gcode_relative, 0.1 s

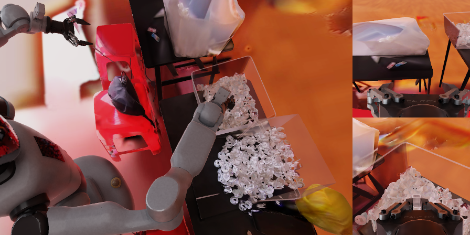R 801 -71 127, 68 27 -68, 36 -93 0, 16. L 421 465 209, 78 -26 -57, -34 -94 -3, 101. Camera 325 -388 1218, 19 30 -93, 85 -53 0

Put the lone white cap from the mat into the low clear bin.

T1 G91 G1 X-1.3 Y-0.6 Z1.3 A0.0 B0.0 C0.0 S39.9
